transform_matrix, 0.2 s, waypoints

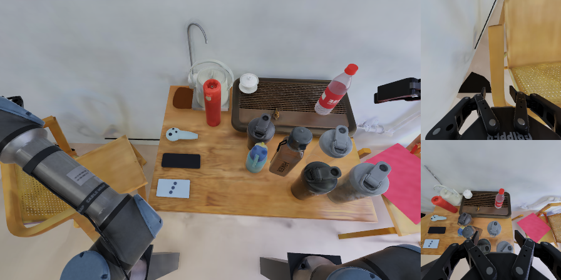R 370 -355 422, 47 0 -88, 3 -100 2, 87. L 549 972 -68, -5 8 -100, -86 -51 0, 63. Camera 81 -1 769, 46 6 -88, 5 -100 -4
right matrix: 0.882 0.026 0.471 0.370 0.030 -1.000 -0.001 -0.355 0.471 0.015 -0.882 0.422; gripper: 0.087
left matrix: 0.507 -0.861 -0.050 0.549 -0.857 -0.509 0.076 0.972 -0.090 0.004 -0.996 -0.068; gripper: 0.063

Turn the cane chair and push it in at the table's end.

left matrix: 0.507 -0.860 -0.050 0.550 -0.857 -0.509 0.075 0.969 -0.090 0.005 -0.996 -0.091; gripper: 0.062
